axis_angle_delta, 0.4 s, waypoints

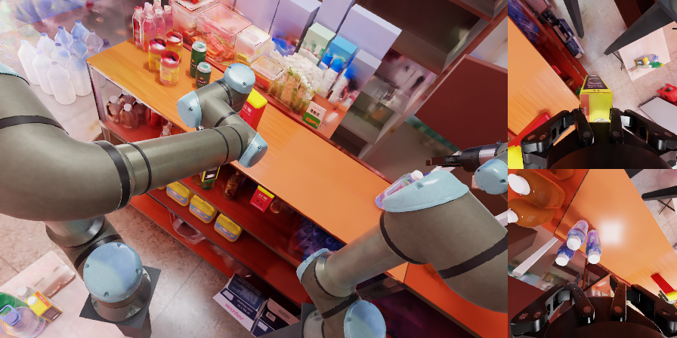R 535 -554 1101, 48 13 -87, -27 96 0, 63. L 462 185 974, 13 10 -99, -52 85 1, 49. Camera -169 152 1730, 59 -12 -79, 15 -95 26

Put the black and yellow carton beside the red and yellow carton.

right position: 0.0 0.0 0.0; rotation: 0.09 0.82 -0.56 0.1
left position: -3.6 12.5 -9.7; rotation: -0.04 -0.06 -1.00 11.6; gripper: 1.0
